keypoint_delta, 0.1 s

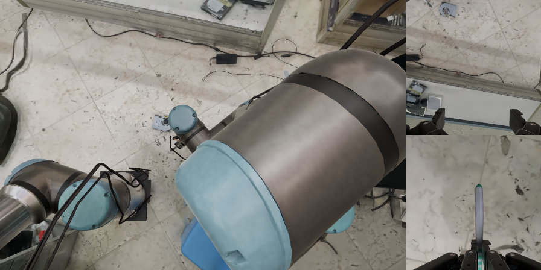R -60 849 135, 0 100 0, -72 0 -69, 10. L -337 310 304, 0 87 50, -100 0 1, 88. Camera 941, -2 99 17, 100 2 0

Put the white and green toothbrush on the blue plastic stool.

R467477419485499498515500501
